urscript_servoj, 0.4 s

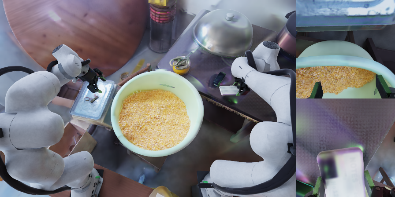R joints -16 -5 3 -124 0 118 75, 502 -500 685, 0 0 -100, -100 -5 0, 66. L joints 27 -2 -23 -125 -30 117 -63, 517 324 659, -1 -44 -90, 100 -9 3, 87. Camera -92 -3 1528, 52 3 -85, 4 -100 -1
servoj([-0.2842, -0.0925, 0.0527, -2.1665, 0.0019, 2.0681, 1.3146]) # right
rq_move(62) # right
servoj([0.4732, -0.0362, -0.3954, -2.1855, -0.5261, 2.0418, -1.1006]) # left
rq_move(1) # left

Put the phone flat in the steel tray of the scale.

servoj([-0.2254, -0.1382, 0.1149, -2.2068, 0.0168, 2.0726, 1.4172]) # right
rq_move(178) # right
servoj([0.4300, -0.0923, -0.4313, -2.1823, -0.5461, 2.0268, -1.2133]) # left
rq_move(0) # left
